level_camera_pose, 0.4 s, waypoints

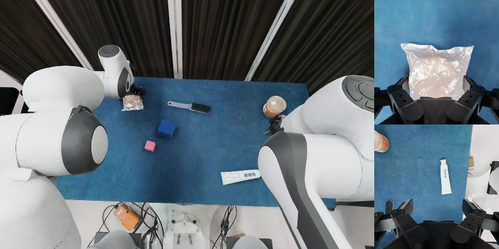R 253 561 144, 0 100 1, -1 1 -100, 85. L -254 865 468, 0 100 -1, 99 0 13, 85. Camera 883, 2 93 36, 100 -2 0
R563640286500600501499501400085 L437716367500600499599500513085

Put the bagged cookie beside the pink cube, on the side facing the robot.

L437717368500600500599500513085
